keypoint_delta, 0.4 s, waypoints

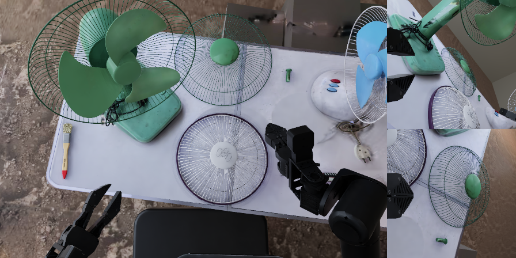R 221 836 188, -19 71 68, 96 0 27, 0. L -226 849 15, 43 33 84, 68 49 -54, 31. Camera 993, 0 98 22, 100 0 0

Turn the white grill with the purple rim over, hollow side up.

R408538580501513486501513486 L535552470525483484560461477
